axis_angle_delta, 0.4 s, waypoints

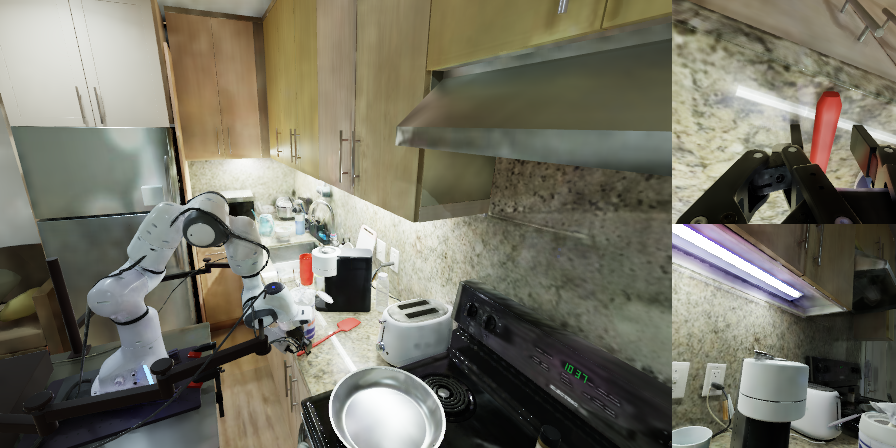R 530 -43 13, 33 12 -94, -32 95 1, 41. Camera 203 -1040 863, 40 86 -30, 91 -42 0

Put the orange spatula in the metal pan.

position: 0.0 0.0 -1.0; rotation: -0.49 0.30 -0.82 1.0
